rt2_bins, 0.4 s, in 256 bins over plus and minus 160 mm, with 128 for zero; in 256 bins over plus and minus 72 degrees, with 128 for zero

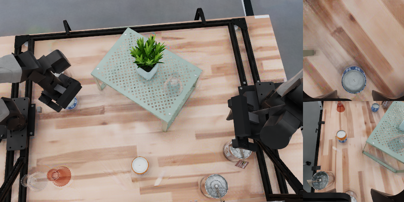R -118 -257 250, 3 65 -76, 100 -5 -1, 74. L 91 301 61, -18 -25 -95, -81 59 0, 74. Camera -267 -17 993, 32 -2 -95, -5 -100 0

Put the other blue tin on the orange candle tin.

0 128 128 128 128 128 128 0 122 124 106 129 128 127 2
